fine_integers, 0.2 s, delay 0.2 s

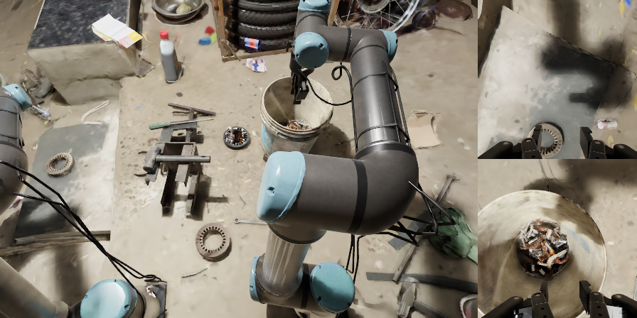R 566 -271 329, 0 1 -100, -100 0 0, 43. L 507 723 181, -1 0 -100, -43 90 0, 51. Camera -120 -47 1004, 56 -2 -83, -7 -100 -2
56647,-27064,32921,-22182,22159,38,4270,50747,72274,18074,6887,-30574,-36,5066

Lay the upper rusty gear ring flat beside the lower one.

56640,-27062,32955,-22186,22161,45,4234,49837,64858,20731,6637,-30630,-36,5056
